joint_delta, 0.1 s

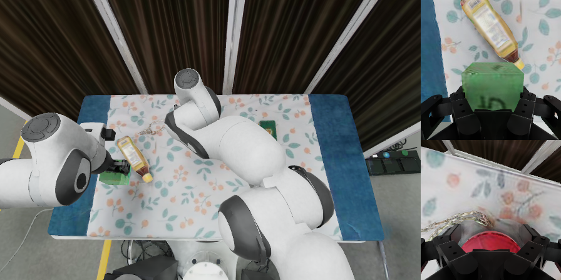R joints 22 63 12 -67 -20 141 -26, 702 159 16, 22 8 -97, 37 -93 1, 85. L joints 3 -17 11 -159 5 142 -43, 367 338 165, 0 0 -100, 13 -99 0, 59. Camera 231 -10 864, 38 8 -92, 15 -99 -3

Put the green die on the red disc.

R498482499469499514507500 L500500500500500500500460
